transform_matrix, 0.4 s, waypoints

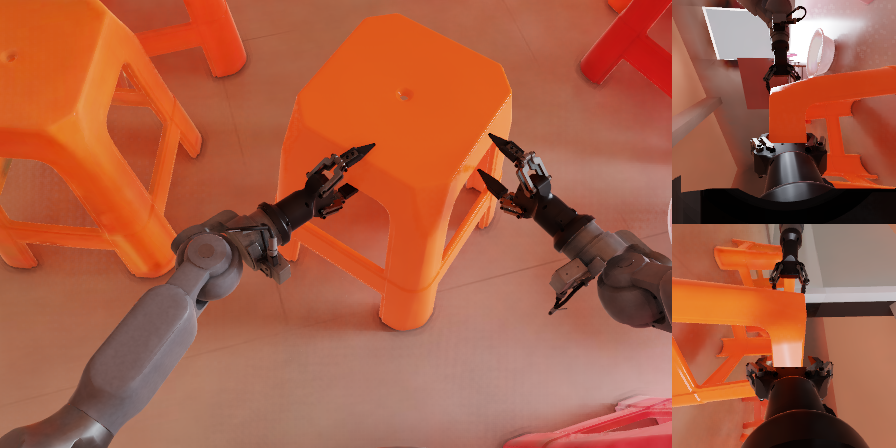R 584 -306 429, 89 45 -5, 4 3 100, 97. L 606 -122 428, 45 -89 -4, -3 3 -100, 81. Camera 124 26 1251, 42 -8 -90, -19 -98 0
right matrix: -0.452 0.043 0.891 0.584 0.892 0.034 0.451 -0.306 -0.011 0.998 -0.054 0.429; gripper: 0.097
left matrix: -0.891 -0.035 0.452 0.606 -0.453 0.030 -0.891 -0.122 0.017 -0.999 -0.043 0.428; gripper: 0.081

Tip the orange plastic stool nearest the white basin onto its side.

right matrix: -0.457 0.040 0.889 0.604 0.889 0.035 0.456 -0.294 -0.012 0.999 -0.052 0.429
left matrix: -0.890 -0.037 0.454 0.605 -0.455 0.032 -0.890 -0.122 0.019 -0.999 -0.045 0.428; gripper: 0.040
